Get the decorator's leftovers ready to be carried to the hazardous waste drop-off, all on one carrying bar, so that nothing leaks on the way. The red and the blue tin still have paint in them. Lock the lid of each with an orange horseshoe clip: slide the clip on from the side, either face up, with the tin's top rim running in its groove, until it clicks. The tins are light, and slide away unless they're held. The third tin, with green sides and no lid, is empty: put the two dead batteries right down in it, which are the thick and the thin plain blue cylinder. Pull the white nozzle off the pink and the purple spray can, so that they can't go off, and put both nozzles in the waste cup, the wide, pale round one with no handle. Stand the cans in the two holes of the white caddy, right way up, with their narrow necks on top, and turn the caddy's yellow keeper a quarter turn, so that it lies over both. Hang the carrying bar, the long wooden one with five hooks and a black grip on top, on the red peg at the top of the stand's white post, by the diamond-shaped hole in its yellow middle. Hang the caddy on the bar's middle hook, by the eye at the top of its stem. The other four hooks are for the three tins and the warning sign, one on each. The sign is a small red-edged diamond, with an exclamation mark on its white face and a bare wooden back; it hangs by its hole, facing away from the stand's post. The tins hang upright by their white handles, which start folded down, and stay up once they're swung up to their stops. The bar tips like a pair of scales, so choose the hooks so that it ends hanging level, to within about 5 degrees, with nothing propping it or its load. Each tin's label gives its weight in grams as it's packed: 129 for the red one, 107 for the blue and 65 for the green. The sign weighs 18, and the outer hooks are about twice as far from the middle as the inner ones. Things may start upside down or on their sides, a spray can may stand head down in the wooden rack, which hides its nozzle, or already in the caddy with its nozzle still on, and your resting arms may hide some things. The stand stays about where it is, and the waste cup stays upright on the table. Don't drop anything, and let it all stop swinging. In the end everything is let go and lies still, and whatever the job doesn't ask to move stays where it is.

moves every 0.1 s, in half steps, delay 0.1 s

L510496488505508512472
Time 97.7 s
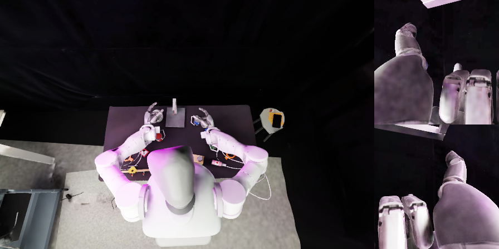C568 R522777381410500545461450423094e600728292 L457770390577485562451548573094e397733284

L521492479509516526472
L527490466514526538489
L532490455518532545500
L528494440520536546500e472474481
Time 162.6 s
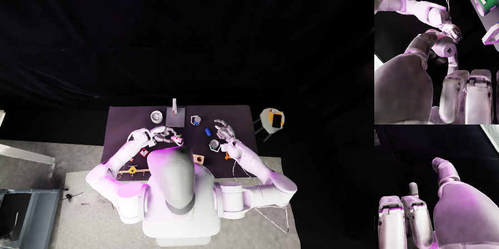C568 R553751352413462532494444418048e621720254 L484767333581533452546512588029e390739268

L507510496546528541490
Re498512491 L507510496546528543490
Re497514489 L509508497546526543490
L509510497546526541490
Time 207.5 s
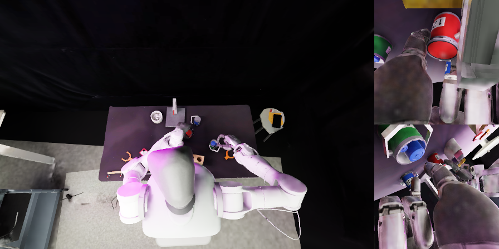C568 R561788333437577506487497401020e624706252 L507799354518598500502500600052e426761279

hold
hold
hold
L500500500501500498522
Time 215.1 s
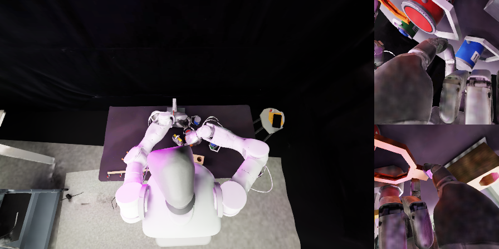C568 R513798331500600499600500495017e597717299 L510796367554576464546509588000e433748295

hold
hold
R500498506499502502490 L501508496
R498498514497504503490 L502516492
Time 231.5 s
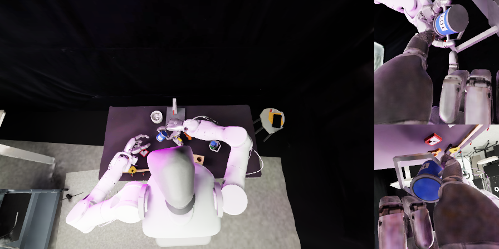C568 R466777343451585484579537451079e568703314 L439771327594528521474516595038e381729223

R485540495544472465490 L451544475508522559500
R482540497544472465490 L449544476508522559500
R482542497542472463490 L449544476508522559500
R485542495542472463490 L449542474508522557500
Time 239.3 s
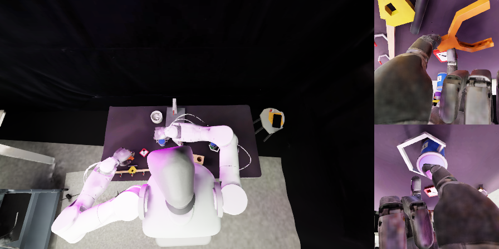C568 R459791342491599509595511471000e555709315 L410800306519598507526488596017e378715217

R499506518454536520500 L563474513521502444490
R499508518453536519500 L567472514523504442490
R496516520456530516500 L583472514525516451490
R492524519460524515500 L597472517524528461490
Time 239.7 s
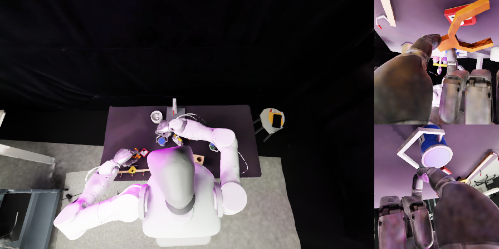C568 R458792346476595479582509444000e556719314 L425794309558579520520462590017e377718223

R487528515467516511500 L596478514519540493490
R485530514475510507500 L592482515519550520490
R489518507487504502500 L573488513514546538490
R496506499 L560494509510542545490e503520526
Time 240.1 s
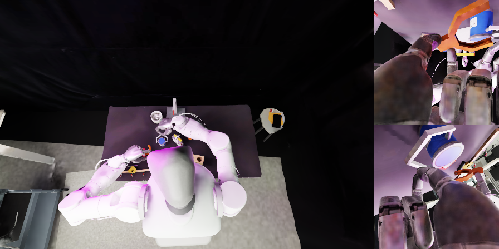C568 R456797349468588465577503436000e551726311 L444791311555583510551457574017e376722234

L552500507509540547490e505526531
L548500508509538547490
L540500506506532537490
L532500505505524526490
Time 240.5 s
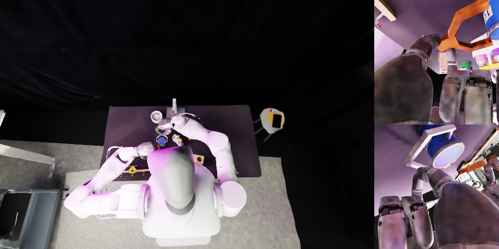C568 R456797349468588465577502436000e550726311 L454792312527596503581476553017e378728242

L531508507503526530490
L532514512504532537490
Re506510495 L522520517502528530490e508470598
Re506510495 L511530520497522524490e512472591
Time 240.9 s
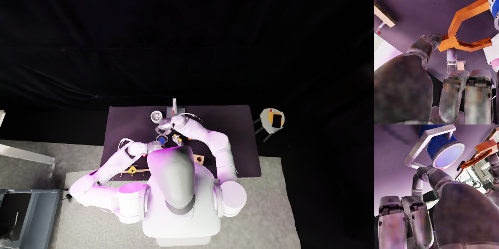C568 R455797349468588465577502436000e550727311 L460795313506600501593494536016e379728254

L502518515498512512490
L500502506
hold
hold
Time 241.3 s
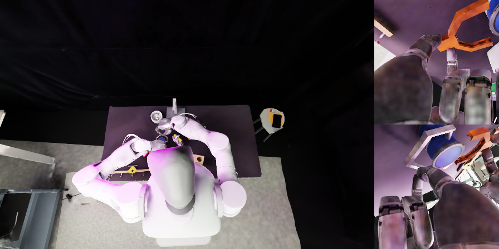C568 R456797349468588465577502436000e550727311 L460798315501600500595499531016e381726263

hold
hold
hold
R501508496 L500500506
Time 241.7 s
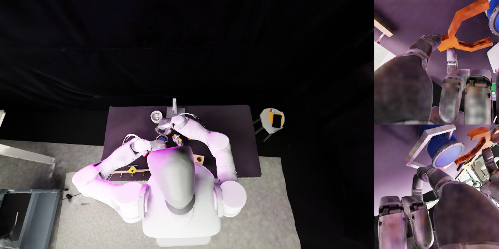C568 R456797349468588465577502436000e551728311 L460798315501600500595499531016e381726263

R501516490 L500500513501500496490
R500514487 L500500515
R500508487 L500500513502498499490
R500502492 L500498513e501482517
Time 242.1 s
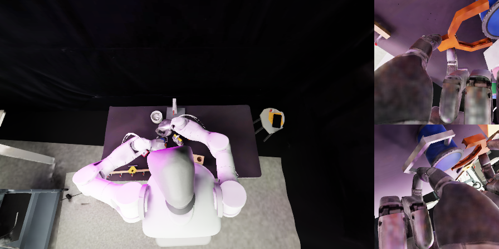C568 R456800347468588465577502436000e551729310 L460798318503600501595497532016e381725264

L500500513e501480519
L500498515
L501500511
L500500506
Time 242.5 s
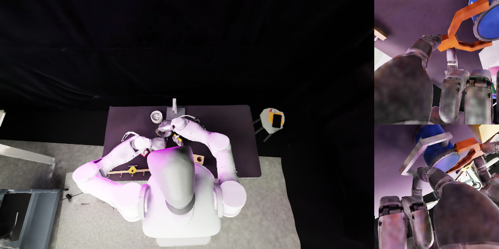C568 R456800346468588465577502436000e552729310 L460798320503600501595497532016e381723267

Le500490508
Le500490506
hold
hold
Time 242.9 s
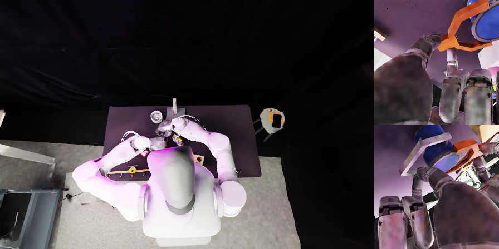C568 R456800346468588465577502436000e552729310 L460798320503600501595497532016e381722268

hold
hold
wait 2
L501500504
L500500508
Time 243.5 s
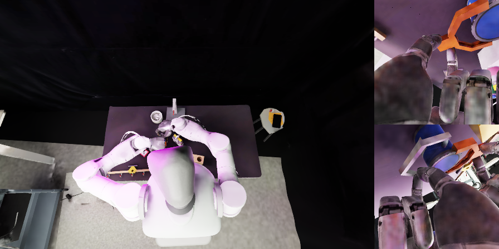C568 R456800346468588465577502436000e552729310 L460798321503600501595497532016e382722268

L499500510
L498498512e503482518
L498498512e503476520
L498498514
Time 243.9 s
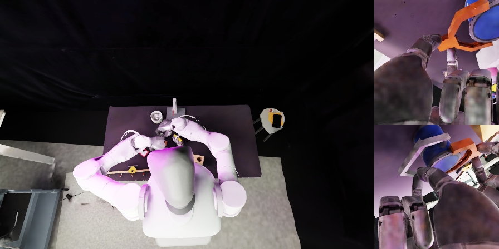C568 R456800347468588465577502436000e552729310 L460798322503600500595497532016e382720270

L500500515
L500500515501500498490
L500498515e504478520
L500498515e506472523
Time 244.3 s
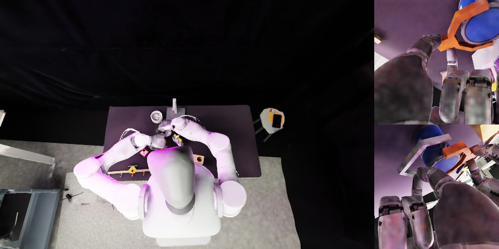C568 R456800347468588465577502436000e552729310 L460798325504600500595496532016e383719273

L499498518
L500500515
L499500510
L498498508e502488507
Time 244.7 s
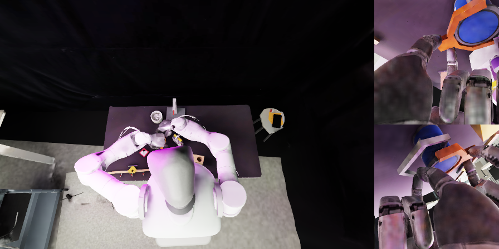C568 R456800347468588465577502436000e552729310 L460798327504600500595496531015e384716276

L498498506e502488507
L498500508
L498500506
hold
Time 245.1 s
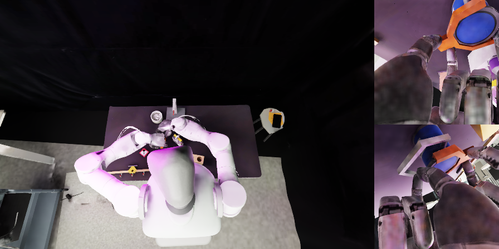C568 R456800347468588465577502436000e552729310 L460798327504600501595496531015e384715277

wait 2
R500496506 L498500501500498500523
R502490513 L498500499500498500523
R504478516 L499500498500500500517
R504472514 Le505476512
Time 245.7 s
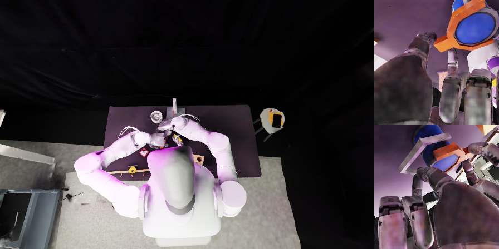C568 R456798348468588464577502436000e552728311 L459798327504600501595496532032e384714276

R504472514 L499478496e500464508
R504474514 L501456498
R502484509 L499458498
R501494504 L497462495
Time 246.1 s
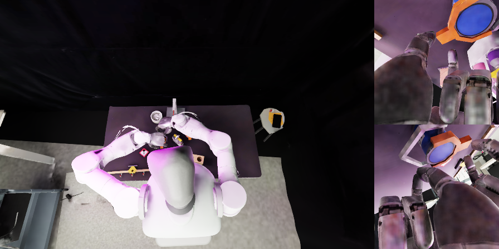C568 R457793350468588464577502437000e553726312 L459791327504600501595496532033e384709277

L499480498e497478497
R501500504 L498494499e501482504
R501500504
hold
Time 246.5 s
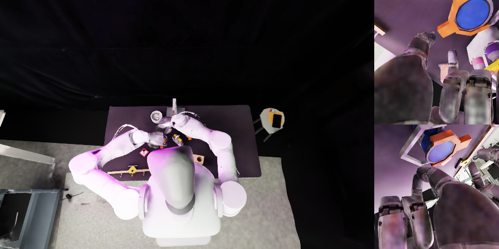C568 R457793350468588464577502436000e554726312 L459788327504600501595496532033e383706276

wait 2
R517490507492514506540
R532482512482526511540
R544484515478532512531
R544482515475534513509
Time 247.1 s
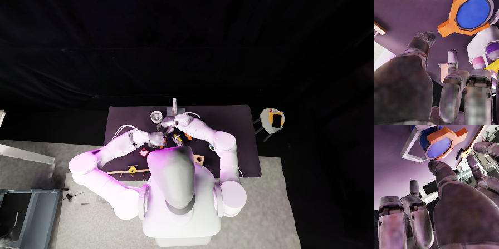C568 R462790352456581461566500425040e562727310 L459788326504600501595496532033e383706276

R545482516475534513500
R544482515475532513500
R551478517472538517500
R558474522467546519500
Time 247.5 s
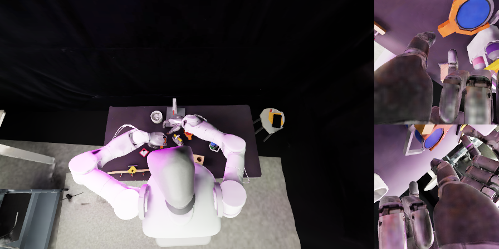C568 R471785355437567461544489411043e575730306 L459788326504600501595496532033e383706276

R567474522465550521500
R570472519463552520500
R577476515463552518500
R583480508463552518500
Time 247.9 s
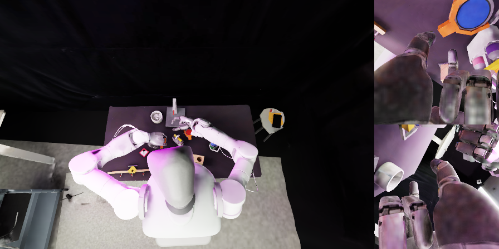C568 R485778359415546474512468406043e591732296 L459788326504600501595496532033e383706276

R599486498464554514500
R609492491465554513500e580474436
R615500478469550507500e576464433
R618508468472544502500
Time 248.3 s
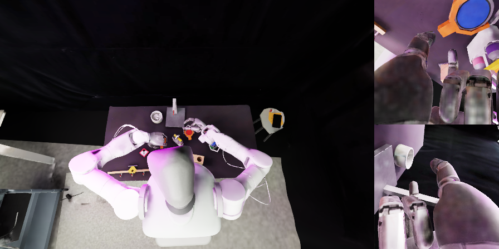C568 R507776357406534499481445419043e606728282 L459788326504600501595496532033e383706276

R620510467472544502500
R619510466472544502500
R619510465473542500500
R619510465473542500500
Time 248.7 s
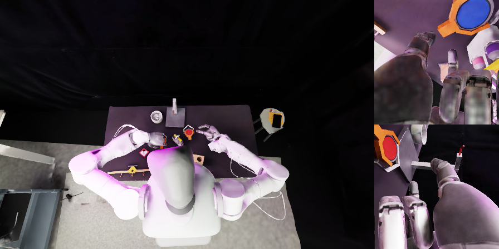C568 R532778350409534523459429442043e618718267 L459788326504600501595496532033e383706276

R619510465472544502500
R617510464472542502500
R616512462472542502500
R614512461470544502500
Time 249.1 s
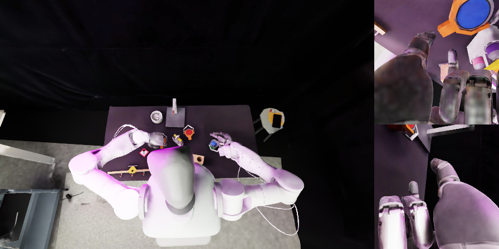C568 R557780342419539543447419474043e624706255 L459788326504600501595496532033e383706276

R586526450463536506500
R556538437457530512500
R512552431453520519500
R481560430451512523500
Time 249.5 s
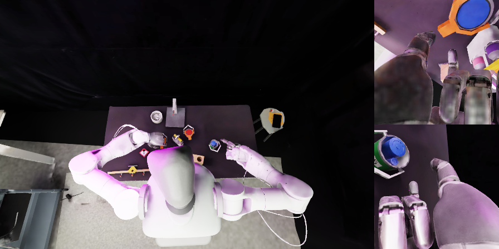C568 R569788330425547547453413513043e625699249 L459788326504600501595496532033e383706276

R470552441460506522500
R470542453470502518500
R474536461475502515500
R477532466478502512500
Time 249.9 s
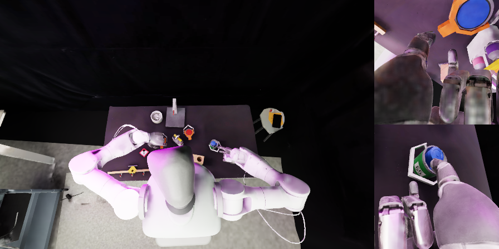C568 R563797319420547537466414537043e625702251 L459788326504600501595496532033e383706276

R487516481488500507500
R495504494
hold
hold
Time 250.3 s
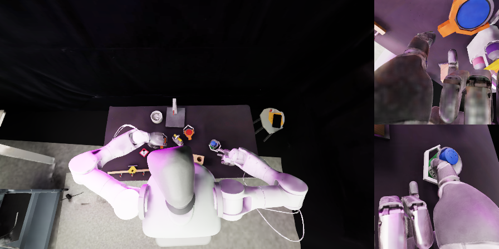C568 R562799316419547535469415542043e624704252 L459788326504600501595496532033e383706276

L524482505495492496466
L547464510490484493466
L570444517484478491492
L585432521478474489500
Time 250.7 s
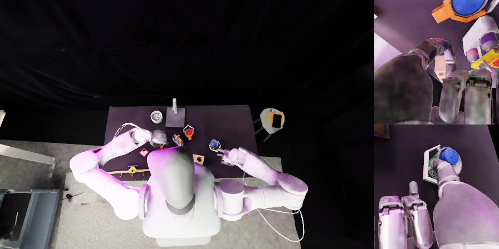C568 R562799316419547535469415542043e624704252 L468781328509599493590495543000e386705280

L597436525477472487500e537480551
L601446524475468486500e543486552
L608466524473466486500
L613484525473466486500
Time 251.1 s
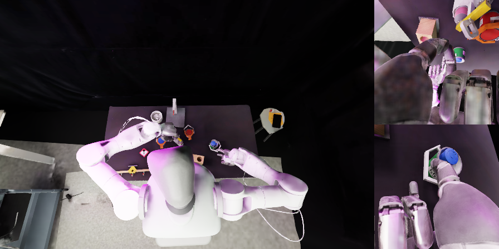C568 R562799316419547535469415542043e624704252 L490770334524595479577495564000e394704290

L618502525471466485500
L618510525472464483500
L618518523472464483500
L616524524471466485500
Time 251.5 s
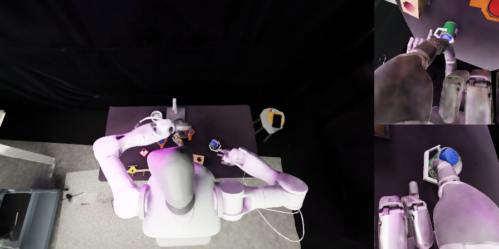C568 R562799316419547535469415542043e624704252 L515771340542585468556503583000e409712301

L613540521471468485500
L609552520474468484500
L599568517475470486500
L593578517477472487500
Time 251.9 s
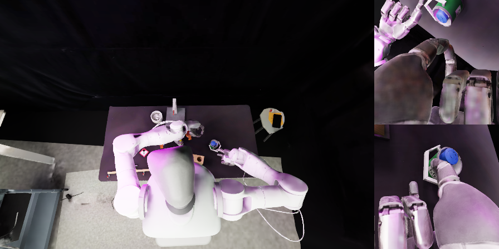C568 R562799316419547535469415542043e624704252 L537782346559572465535516592000e427725305

L583580514481476488500
L578576513482478490500
L560558508486484492500
L543540502490488493500
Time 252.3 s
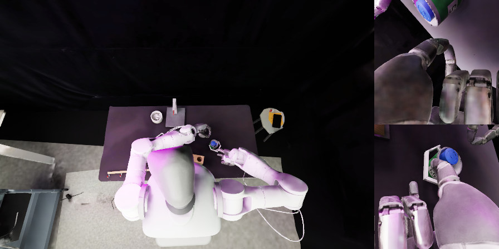C568 R562799316419547535469415542043e624704252 L553798349571562467521526594000e444737303

L520520502495494496500
L509504498
hold
hold
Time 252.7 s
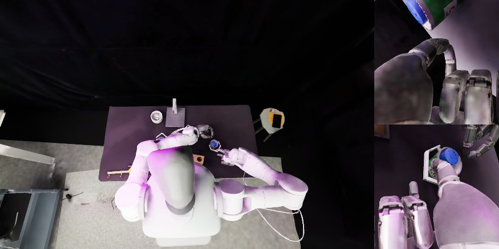C568 R562799316419547535469415542043e624705253 L555800349572561468519527594000e448740302

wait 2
R495500517 L503504490
R488500534 L505508485
R488490528 L505512483
R493482517 L505510485
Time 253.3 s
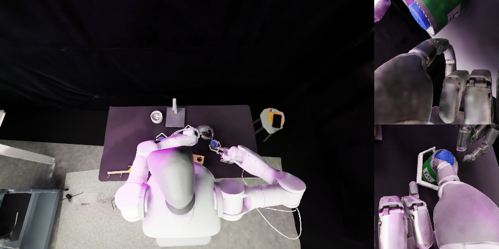C568 R560799321419547534469415542043e624706254 L556801347572561467520527594000e448740302

R497468510 L503506490
R499456504
R500454508
R496458513504504499500
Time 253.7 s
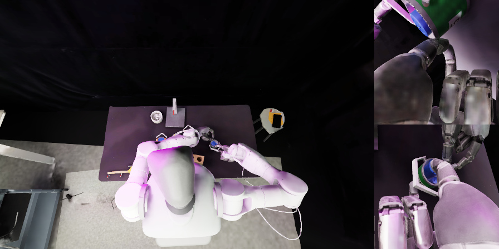C568 R559791322419546535469414541043e624704253 L556801345572561467520527594000e448741301

R497474510
R499494502
hold
hold
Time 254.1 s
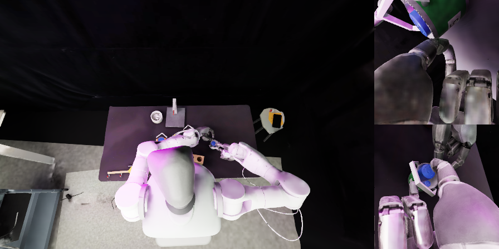C568 R559788324419546537469414540043e624702252 L556801345572561467520527594000e448741301

hold
R501482504510508509500
R500466508520516516500
R499468516526520518500
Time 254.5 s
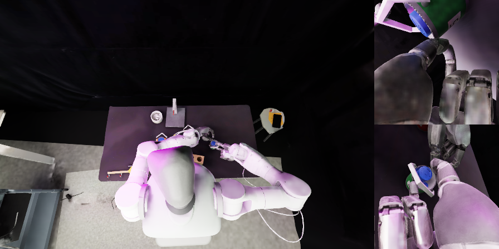C568 R559784325419538545477409535043e625700250 L556801345572561467520527594000e448741301

R496474526526520518500
R494482527517514513500
R492486527510508509500
R493492517505504504500
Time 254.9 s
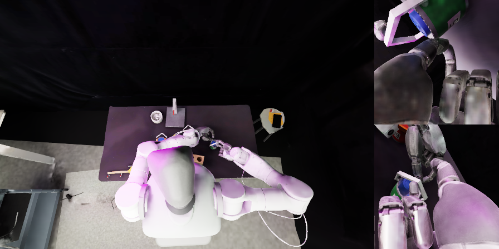C568 R558780330422522558490403524043e625699248 L556801345572561467520527594000e448741301

R496498505
R503502489 L497492511
R509502478 L491484522
R513500470 L490482526
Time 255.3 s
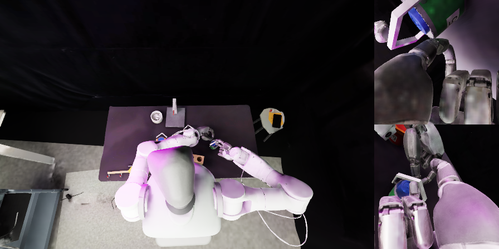C568 R558780329422522558490403523043e625698247 L555800348572561467519527594000e448740302

R514496469 L493484523
R508496481 L497490511
R501498496 L499496502
hold
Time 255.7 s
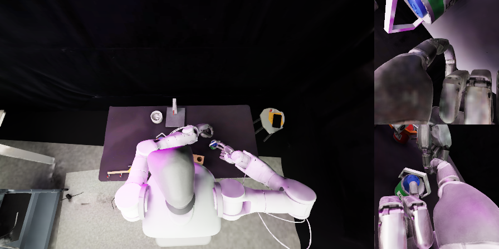C568 R559780325422522558490403523043e625695245 L554798350572561468519527594000e446738303

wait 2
L480482490502500507540
L460462482507498512540
L435442481512496516531
L421432472515498519509
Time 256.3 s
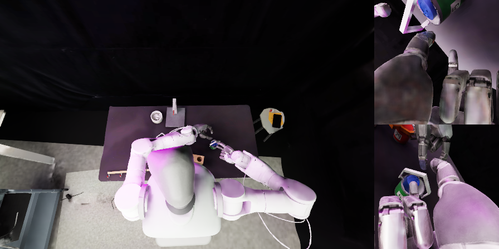C568 R559780325422522558490403523043e625695245 L547791346567568470517525595040e436733304

L414426472517496522500
L412426472517496522500
L407432476511490520500e423412494
L399440480503486518500e430392490
